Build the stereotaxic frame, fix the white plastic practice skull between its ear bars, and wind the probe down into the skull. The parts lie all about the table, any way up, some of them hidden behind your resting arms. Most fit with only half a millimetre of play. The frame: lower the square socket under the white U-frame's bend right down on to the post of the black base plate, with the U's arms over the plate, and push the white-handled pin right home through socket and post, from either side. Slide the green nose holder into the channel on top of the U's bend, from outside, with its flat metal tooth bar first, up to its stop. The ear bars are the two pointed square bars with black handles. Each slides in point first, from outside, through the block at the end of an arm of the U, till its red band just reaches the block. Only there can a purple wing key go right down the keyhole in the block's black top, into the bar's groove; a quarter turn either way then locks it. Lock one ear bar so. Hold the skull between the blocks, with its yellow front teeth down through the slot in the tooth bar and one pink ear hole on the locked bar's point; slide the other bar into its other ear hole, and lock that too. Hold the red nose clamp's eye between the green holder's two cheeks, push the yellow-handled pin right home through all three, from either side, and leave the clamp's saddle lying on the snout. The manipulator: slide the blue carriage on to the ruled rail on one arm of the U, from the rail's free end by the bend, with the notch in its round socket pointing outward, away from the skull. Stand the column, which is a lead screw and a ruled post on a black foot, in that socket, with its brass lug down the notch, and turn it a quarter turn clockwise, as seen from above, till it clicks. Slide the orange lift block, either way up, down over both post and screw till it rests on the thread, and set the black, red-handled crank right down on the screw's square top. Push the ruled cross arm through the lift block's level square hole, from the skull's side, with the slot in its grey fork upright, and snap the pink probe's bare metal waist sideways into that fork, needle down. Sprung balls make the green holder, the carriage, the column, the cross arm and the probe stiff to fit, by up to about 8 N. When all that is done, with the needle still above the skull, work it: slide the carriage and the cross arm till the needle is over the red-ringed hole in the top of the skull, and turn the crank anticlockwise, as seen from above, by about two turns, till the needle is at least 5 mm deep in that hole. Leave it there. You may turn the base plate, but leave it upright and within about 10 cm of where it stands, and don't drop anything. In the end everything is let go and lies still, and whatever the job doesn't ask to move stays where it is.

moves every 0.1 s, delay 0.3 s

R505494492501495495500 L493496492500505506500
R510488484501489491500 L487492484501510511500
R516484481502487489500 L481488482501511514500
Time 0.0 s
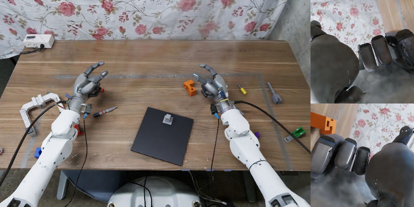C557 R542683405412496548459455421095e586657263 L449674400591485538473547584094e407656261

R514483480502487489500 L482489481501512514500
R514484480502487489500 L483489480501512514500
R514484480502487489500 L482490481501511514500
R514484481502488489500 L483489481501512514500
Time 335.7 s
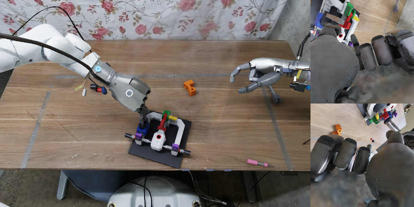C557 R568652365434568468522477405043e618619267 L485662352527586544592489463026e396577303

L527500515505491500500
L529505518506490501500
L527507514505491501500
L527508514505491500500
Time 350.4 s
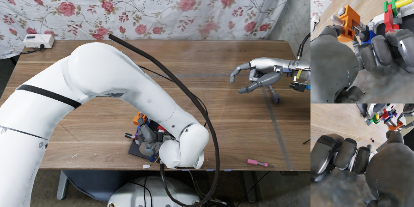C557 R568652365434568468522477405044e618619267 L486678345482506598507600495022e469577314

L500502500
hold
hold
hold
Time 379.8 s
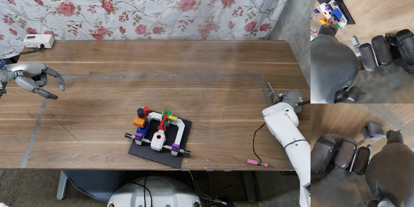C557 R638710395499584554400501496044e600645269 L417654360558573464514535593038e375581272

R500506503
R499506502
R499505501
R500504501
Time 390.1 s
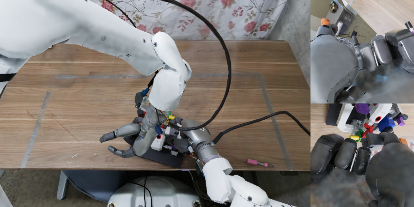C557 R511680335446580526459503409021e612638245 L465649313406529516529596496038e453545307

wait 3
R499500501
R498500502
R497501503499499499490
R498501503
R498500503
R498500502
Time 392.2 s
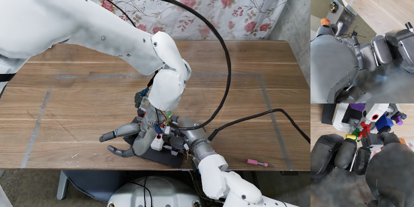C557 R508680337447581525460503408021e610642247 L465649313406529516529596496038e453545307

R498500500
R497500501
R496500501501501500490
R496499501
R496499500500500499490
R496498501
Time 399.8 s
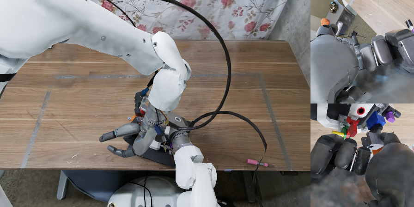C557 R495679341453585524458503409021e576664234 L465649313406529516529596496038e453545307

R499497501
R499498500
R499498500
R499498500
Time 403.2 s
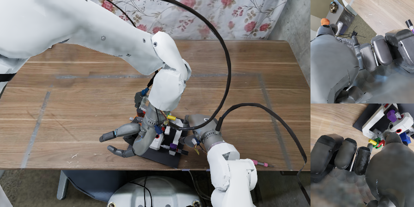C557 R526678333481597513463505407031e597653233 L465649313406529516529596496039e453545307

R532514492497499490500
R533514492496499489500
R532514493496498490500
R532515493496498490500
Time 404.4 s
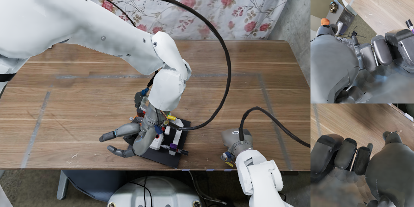C557 R565696324524597499471506404031e618628231 L465649313406529516529596496039e453545307

R520509495498499494500e499499491
R516508495498499495500e497502489
R517507497498500495500
R516507497498500495500
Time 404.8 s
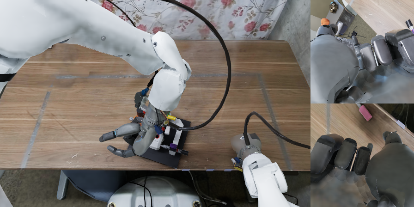C557 R576701321535594495474505404031e620623231 L465649313406529516529596496039e453545307

R513506497498500496500
R511505497499500497500e498502493
R509504498499499497500e497504491
R508504497
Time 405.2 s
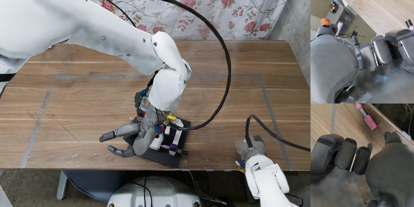C557 R581703320541591493474504403031e620623228 L465649313406529516529596496039e453545307

R508503498499500498500
R508504498499500497500
R507503499
R503503499
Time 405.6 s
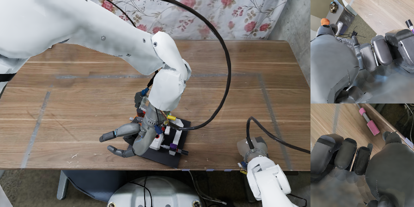C557 R584704319544590493475504403031e619623226 L465649313406529516529596496039e453545307

Re498504497
Re498504497
hold
hold
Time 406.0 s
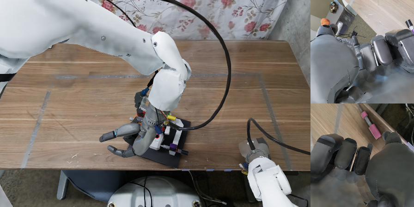C557 R586705319546589493476504403031e620623226 L465649313406529516529596496039e453545307

hold
R506507503500500499500
R511513505501500498500
R510514504
R507512503
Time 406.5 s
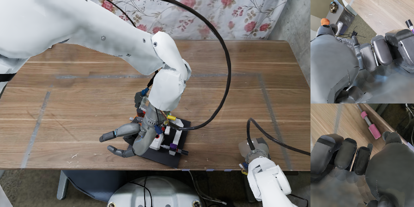C557 R587706320546588493476505403031e619624225 L465649313406529516529596496039e453545307

R506510503501500499500
R505509503
R504508501
R503507501
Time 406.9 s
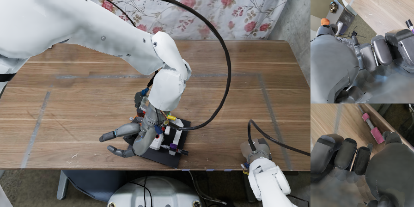C557 R591710321548588494476507403031e618625225 L465649313406529516529596496039e453545307

R502507501
R501505500
R500503500
R500503500
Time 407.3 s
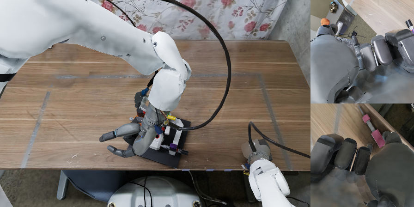C557 R592713322548587494476507403031e618626225 L465649313406529516529596496039e453545307

R500504500
R500504500
R499502500
hold
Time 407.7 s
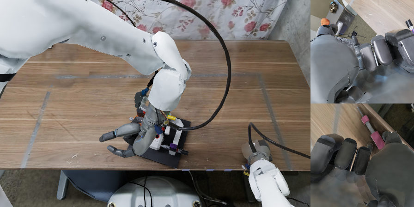C557 R593714322548587494476507403031e618626225 L465649313406529516529596496039e453545307

R499502500500500500469
R499502500500500500469
R499500500500500500489
R499500500500500500489
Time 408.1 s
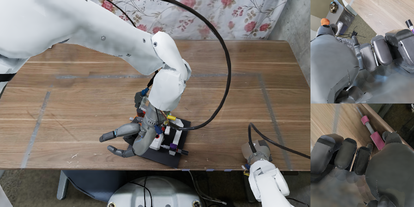C557 R593715322548587494476507403013e617627225 L465649313406529516529596496039e453545307

R499500500500500500489
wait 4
R500497500
R500494500
R501484500
R501477501
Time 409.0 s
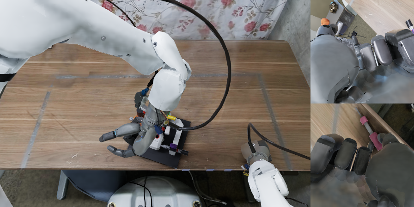C557 R592715322548587494476507403013e618626225 L465649313406529516529596496039e453545307

R501466503
R501459502
R501471504
R500488504e499499495
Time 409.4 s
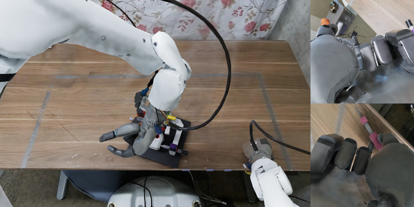C557 R592707321548587493476506403013e619623225 L465649313406529516529596496039e453545307

Re498503495
hold
hold
hold
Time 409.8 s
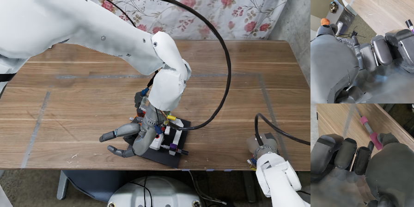C557 R592700321548587494476507403013e621619224 L465649313406529516529596496039e453545307

R487495503501499507490 L495500495501494496500
R474490506502498515490 L489501490501487492500
R470486508503497517490 L484500493501484491500
R472484509503497516490 L484501495501484491500
R471485508503497517490 L485501498501484491500
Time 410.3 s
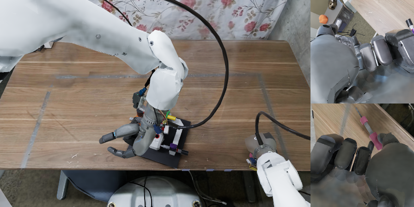C557 R586700322538592495477504403013e620620221 L463649312407535508535594499039e448543306

R471486509503498517490 L484501499501484491500
R472487508503498516490 L484502501501484490500
R472486509503497516490 L484502502501484490500
R471486509503497517490 L484502503501484491500
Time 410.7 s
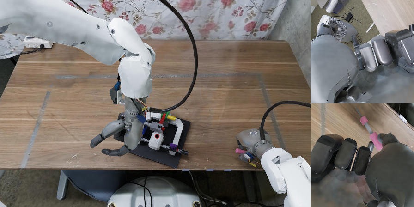C557 R573695324514599498480501402013e617622214 L458650311413547489546588510039e432539303

R473486510503498517490 L485501504501484491500
R473488509503498517490 L485502506500483491500
R472488509503498517490 L485502507500483490500e457512485
R471489508502498517490 L484502508501484490500e456516483
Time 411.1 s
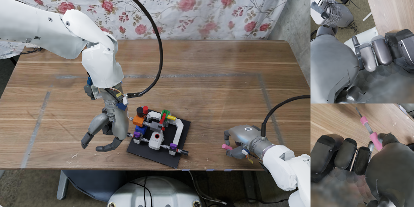C557 R560690327488599501484499401013e614626211 L452650312425559471554581523039e416540298

R470490508502498517490 L485502509501484490500
R470490508502498517490 L486502510501483491500
R470491507502498517490 L485502511501483491500
R470491507502497517490 L485502513501484490500e462528477
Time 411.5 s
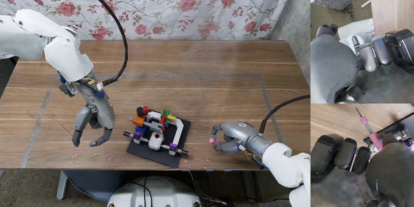C557 R547684330464593503488499401013e610631211 L447651315442569457559572537039e401544291

R469491506502497518490 L485502513501484490500e461534476
R469491507502498518490 L487502515501483490500
R468492506502498518490 L487501516501484490500
R468491506502497517490 L485502517501484490500e476534477
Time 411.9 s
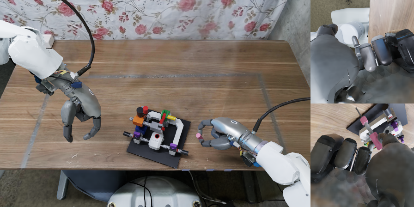C557 R534680332441581504492499400013e607637213 L441652320463576447558564551039e388553283

R468491506501497517490 L485503517501483490500e477537477
R468491507501497518490 L487502520501483490500
R468492507502497518490 L486501521501484490500
R474495506501498512490 L485502521501484490500
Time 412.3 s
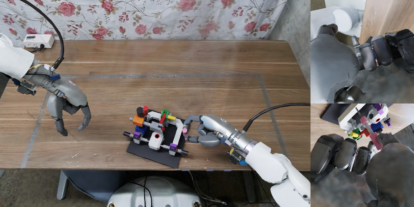C557 R521675335423564503496500400013e602644217 L435652326487581442553555565039e379564274

R479498505500499507490 L484504520501483490500e492524486
R483498505500500503490 L485504522501483491500e493522488
R485500505 L485503524501484490500
R491499503 L485501526501484490500
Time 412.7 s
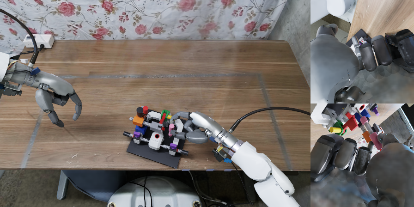C557 R511673337413549502498501400013e597650221 L430652335511582444544547577039e375573269

R496499501 L484503526500484491500
L485504526500484491500
L486504524501486492500
L489504517501490495500
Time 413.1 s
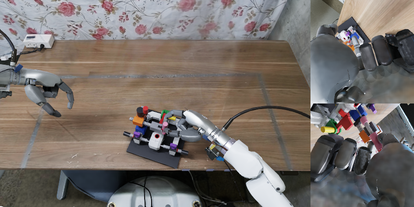C557 R507673338413549502498501400013e595652223 L424653345535579450531540586039e373579266

L492503513500493496500
L494501513500494496500
L494502512500495498500
L495501510500496498500
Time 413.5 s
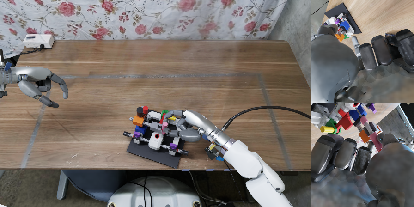C557 R507673338413549502498501400013e595652223 L420653353550576458521537591039e373581267

L496501508500497498500
L497502507500498498500
L497502506500497499500
L497502507500497499500
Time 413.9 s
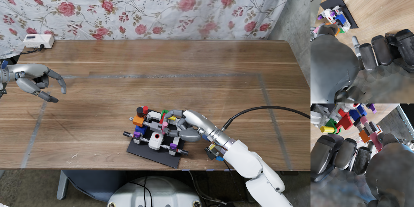C557 R507673338413549502498501400013e595652223 L418654357555574461517536592039e374581269

L498501506500497498500
L498501503
hold
hold
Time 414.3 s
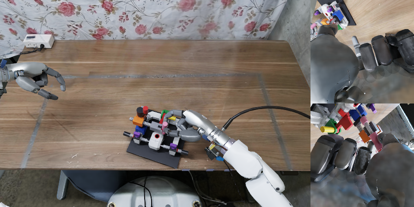C557 R507673338413549502498501400012e595652223 L417654360558573463514535593039e374582271

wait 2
R499500501
R498500502499502499490
R497500502
R496498499
R497499499
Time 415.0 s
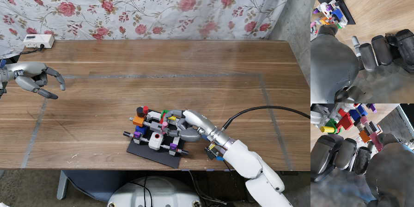C557 R507673339413549503497500400012e595652223 L417654360558573464514535593039e374582271

R497499500
R497500500
R497499500
R498499501
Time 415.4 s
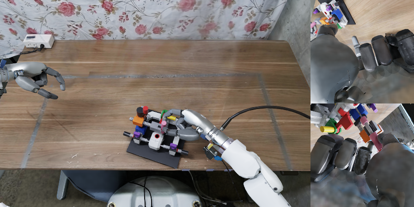C557 R506673339413549503496500400012e594653223 L417654360558573464514535593039e374582271

R498499501
hold
hold
hold
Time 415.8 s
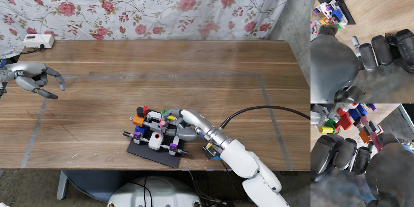C557 R505673339413549503496500400012e594653223 L417654360558573464514535593039e374582271

hold
R498500501
R496500501
R496499501500500499490
R497498501499500498490
R496497500
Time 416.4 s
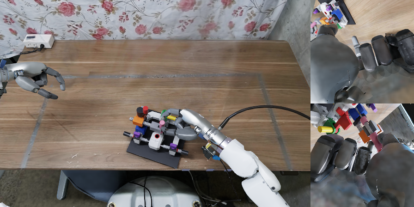C557 R504673340413549503496500400012e594653223 L417654360558573464514535593039e374582271

R496497500500499498490
R496498500
R497498500499500498490
R497499500
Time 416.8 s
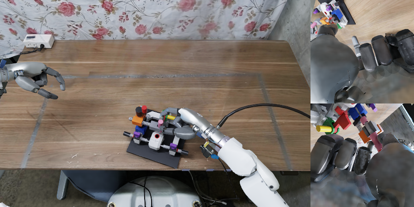C557 R503672340414551503496499400012e594654224 L417654360558573464514535593039e374582271

R496498500499500498490
R496498500499499497490
R496498499
R496498500500500498490
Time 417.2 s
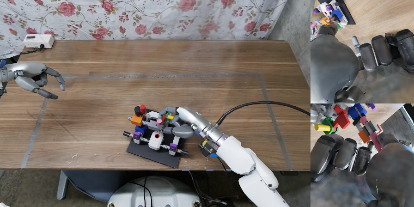C557 R502671341416554503496498400012e594654225 L417654360558573464514535593039e374582271

R496498500
R494498500
R493499500
R493499501
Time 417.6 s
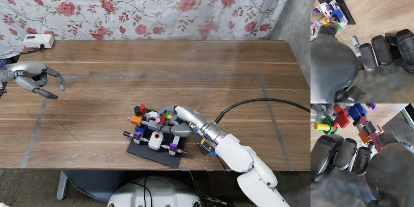C557 R501671341417556502496497400012e594654226 L417654360558573464514535593039e374582271

R493499501
R493499501
R493499501
R493499502
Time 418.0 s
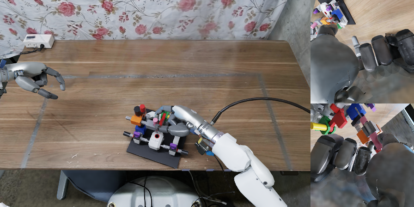C557 R499671341417556502496497400012e593655227 L417654360558573464514535593039e374582271

R493499502
R493499501
R493500501
R493500501
